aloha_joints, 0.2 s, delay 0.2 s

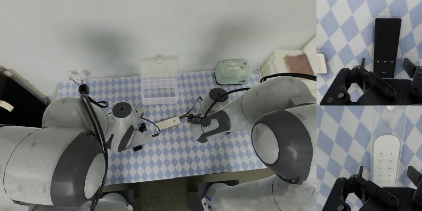R joints -4 9 6 -161 -10 169 22, 367 -216 15, 0 0 -100, 18 98 0, 88. L joints -2 9 -14 -163 9 172 -39, 338 140 14, 0 0 -100, -23 97 0, 78. Camera 74 35 950, 41 -4 -91, -9 -100 0
[-0.029, 0.158, -0.238, -2.838, 0.164, 2.996, -0.688, 0.89, -0.061, 0.159, 0.112, -2.802, -0.179, 2.958, 0.380, 1.00]

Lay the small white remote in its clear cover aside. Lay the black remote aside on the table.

[-0.068, 0.166, -0.201, -2.833, 0.175, 3.000, -0.700, 0.89, -0.043, 0.168, 0.093, -2.797, -0.191, 2.962, 0.392, 1.00]
